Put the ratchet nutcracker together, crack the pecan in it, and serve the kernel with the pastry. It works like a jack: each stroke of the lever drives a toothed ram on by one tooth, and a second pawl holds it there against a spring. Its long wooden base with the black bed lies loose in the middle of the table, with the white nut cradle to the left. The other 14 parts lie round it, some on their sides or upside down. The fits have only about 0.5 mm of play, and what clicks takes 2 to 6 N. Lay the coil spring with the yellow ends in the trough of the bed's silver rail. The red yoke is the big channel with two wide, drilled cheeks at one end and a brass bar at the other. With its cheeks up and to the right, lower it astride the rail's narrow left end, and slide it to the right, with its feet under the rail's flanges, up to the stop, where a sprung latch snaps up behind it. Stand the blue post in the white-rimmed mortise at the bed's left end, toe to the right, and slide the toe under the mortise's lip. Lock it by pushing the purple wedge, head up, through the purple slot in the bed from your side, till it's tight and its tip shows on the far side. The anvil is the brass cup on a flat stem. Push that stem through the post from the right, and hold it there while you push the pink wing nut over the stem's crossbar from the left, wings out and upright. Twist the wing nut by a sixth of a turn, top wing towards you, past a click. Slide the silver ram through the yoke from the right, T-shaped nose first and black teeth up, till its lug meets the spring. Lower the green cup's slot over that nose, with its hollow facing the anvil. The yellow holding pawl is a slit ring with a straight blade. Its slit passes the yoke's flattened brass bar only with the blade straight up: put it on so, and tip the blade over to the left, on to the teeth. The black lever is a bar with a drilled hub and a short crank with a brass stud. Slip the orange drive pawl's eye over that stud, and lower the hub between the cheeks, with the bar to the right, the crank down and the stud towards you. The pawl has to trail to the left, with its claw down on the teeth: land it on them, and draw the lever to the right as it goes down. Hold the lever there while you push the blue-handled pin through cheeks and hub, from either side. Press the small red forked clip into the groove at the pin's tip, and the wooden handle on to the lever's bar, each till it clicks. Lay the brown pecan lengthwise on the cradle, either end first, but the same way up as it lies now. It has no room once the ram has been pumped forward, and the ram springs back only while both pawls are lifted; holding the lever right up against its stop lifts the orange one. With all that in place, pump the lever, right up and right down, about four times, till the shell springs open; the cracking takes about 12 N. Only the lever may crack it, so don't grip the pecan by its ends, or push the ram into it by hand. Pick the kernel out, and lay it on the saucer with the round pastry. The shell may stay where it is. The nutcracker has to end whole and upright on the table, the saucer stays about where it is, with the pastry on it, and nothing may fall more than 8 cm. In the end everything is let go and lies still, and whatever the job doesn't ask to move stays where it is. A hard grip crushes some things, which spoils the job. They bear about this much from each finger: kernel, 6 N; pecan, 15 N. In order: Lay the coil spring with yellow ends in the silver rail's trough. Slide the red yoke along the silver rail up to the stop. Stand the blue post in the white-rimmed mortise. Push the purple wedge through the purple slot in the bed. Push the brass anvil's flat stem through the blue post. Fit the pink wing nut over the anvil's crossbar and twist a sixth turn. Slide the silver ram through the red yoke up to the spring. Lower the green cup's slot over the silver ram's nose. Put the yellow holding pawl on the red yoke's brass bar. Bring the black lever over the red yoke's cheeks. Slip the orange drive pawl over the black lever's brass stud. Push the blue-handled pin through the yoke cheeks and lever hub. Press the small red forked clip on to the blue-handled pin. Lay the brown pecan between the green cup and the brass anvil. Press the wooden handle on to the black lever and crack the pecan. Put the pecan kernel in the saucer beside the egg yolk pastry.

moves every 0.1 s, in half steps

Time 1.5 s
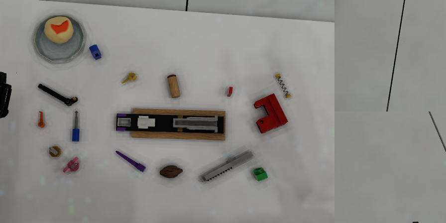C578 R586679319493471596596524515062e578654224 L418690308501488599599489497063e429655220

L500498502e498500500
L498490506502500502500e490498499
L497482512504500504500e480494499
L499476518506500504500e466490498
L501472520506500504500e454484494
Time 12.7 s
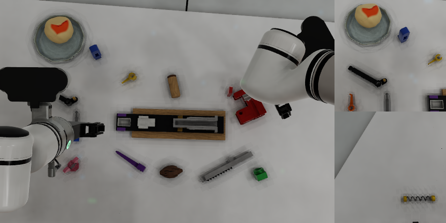C578 R556716305524597510541499409062e565599272 L459704287501597524600500495063e406605262

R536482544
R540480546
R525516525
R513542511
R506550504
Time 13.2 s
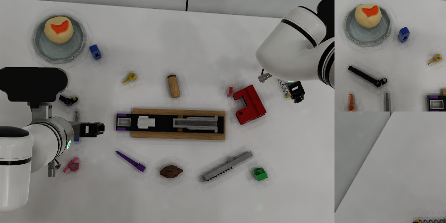C578 R563719313524596511541500409062e567603271 L459704287501597524600500495063e406605262

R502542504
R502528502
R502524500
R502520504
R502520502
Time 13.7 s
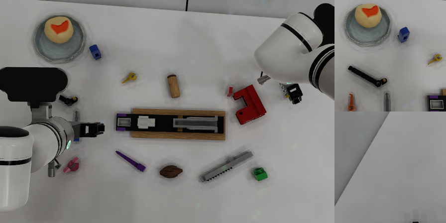C578 R564725313524596510541500409062e565611270 L459704287501597524600500495063e406605262

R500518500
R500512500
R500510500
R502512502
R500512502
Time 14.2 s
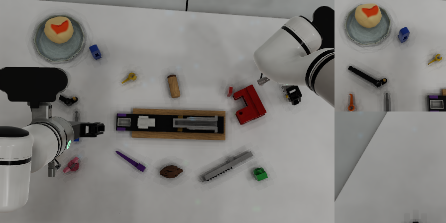C578 R565728314524596510541500409062e564614269 L459704287501597524600500495063e406605262

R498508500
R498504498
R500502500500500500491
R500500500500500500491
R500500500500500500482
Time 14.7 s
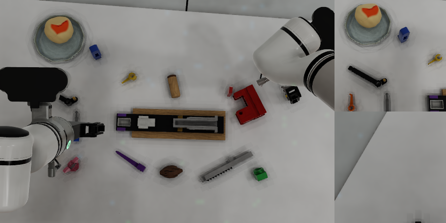C578 R565729314524596510541500409052e564615269 L459704287501597524600500495063e406605262

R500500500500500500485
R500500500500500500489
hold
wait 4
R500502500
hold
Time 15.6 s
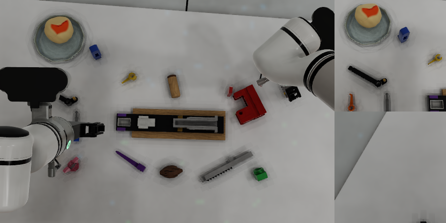C578 R565729314524597510540500409040e564614269 L459704287501597524600500495063e406605262

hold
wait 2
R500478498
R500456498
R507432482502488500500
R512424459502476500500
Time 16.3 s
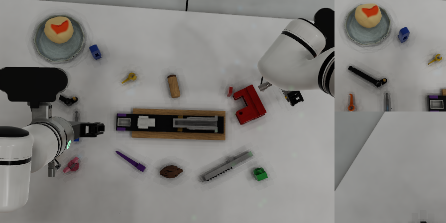C578 R564721308522597510546499411040e570605270 L459704287501597524600500495063e406605262

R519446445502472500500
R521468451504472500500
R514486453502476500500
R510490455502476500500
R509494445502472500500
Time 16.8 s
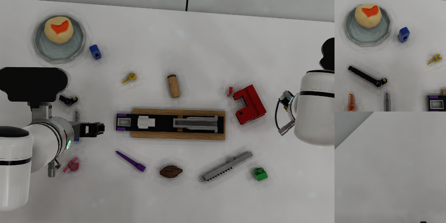C578 R566716293519597516565499424040e580593269 L459704287501597524600500495063e406605262

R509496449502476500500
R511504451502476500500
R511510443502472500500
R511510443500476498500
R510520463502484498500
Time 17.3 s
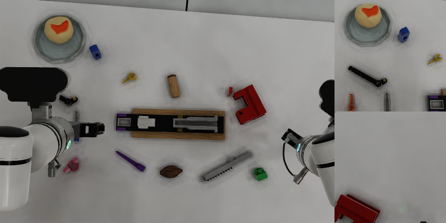C578 R568718279515597520580500440040e585594268 L459704287501597524600500495063e406605262

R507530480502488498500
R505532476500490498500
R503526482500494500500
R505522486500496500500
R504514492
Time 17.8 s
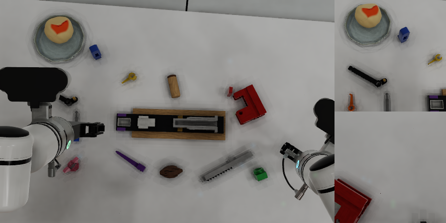C578 R568724274514597522584500445040e587601267 L459704287501597524600500495063e406605262

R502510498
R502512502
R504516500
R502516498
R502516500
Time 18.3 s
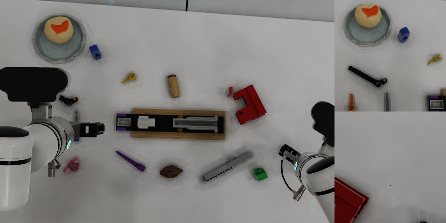C578 R568727274514597522584500445040e587604266 L459704287501597524600500495063e406605262

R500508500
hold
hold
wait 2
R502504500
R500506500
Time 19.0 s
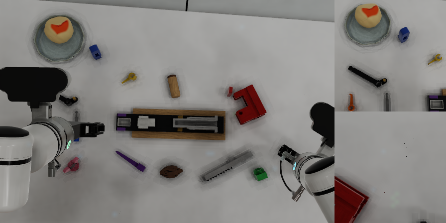C578 R568728274514597522584500445040e587605266 L459704287501597524600500495063e406605262

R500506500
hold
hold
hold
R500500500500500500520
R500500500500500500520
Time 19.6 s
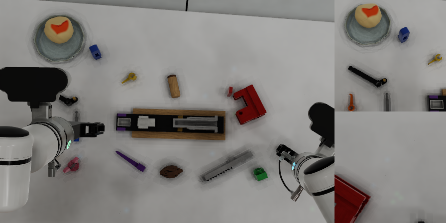C578 R568729274514597522584500446052e586606266 L459704287501597524600500495063e406605262

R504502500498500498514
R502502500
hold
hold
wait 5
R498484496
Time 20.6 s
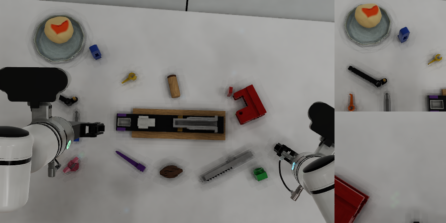C578 R568728274515597521584499446060e586605267 L459704287501597524600500495063e406605262

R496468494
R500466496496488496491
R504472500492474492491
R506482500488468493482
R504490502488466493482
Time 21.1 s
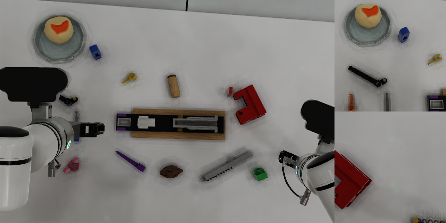C578 R569723271516597516592491463043e582598269 L459704287501597524600500495063e406605262

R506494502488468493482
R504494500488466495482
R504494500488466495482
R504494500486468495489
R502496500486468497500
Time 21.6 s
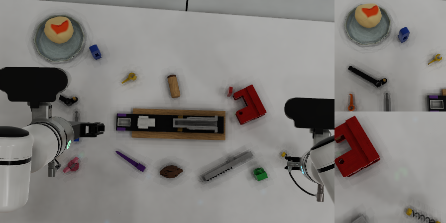C578 R571722270518598509598483495017e575591271 L459704287501597524600500495063e406605262

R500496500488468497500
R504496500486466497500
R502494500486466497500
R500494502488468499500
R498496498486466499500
